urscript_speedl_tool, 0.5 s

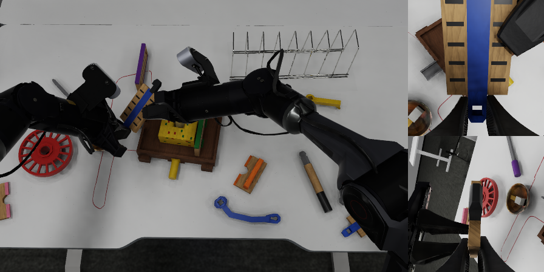R -103 653 350, -89 45 9, 45 85 25, 7. L -166 681 326, 46 86 24, 65 -14 -75, 15. Camera 853, -1 91 42, 100 1 0

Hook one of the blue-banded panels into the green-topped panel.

speedl(in_tool([0.000, 0.001, 0.000, -0.01, 0.00, 0.00]), a=5) # right
rq_move(255) # right
speedl(in_tool([0.000, -0.001, 0.000, 0.00, 0.00, 0.00]), a=5) # left
rq_move(185) # left
